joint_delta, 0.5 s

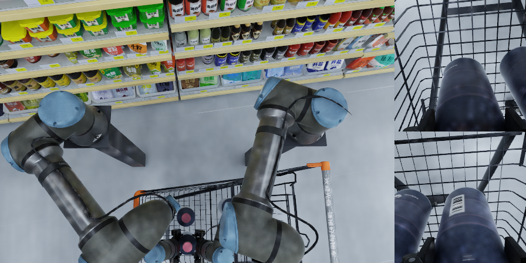R joints 70 -173 -92 2 69 -108, -476 10 -940, 0 35 -93, -100 4 2, 79. L joints -227 -173 -99 14 101 -223, -474 74 -938, -2 -27 -96, 100 -5 -1, 80. Camera -261 6 474, 23 -1 -97, -1 -100 1

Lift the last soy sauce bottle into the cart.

R496490506508496495499 L500493511509502494499
